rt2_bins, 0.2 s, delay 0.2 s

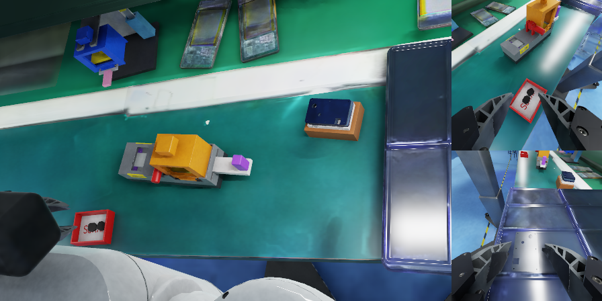R 222 -388 47, 4 71 -71, 100 1 7, 61. L 173 411 80, 38 -45 -81, -77 -64 0, 45. Camera 19 -339 817, 32 48 -82, 17 -88 -45

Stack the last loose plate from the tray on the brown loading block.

0 127 128 125 128 128 128 56 128 128 128 128 128 128 105
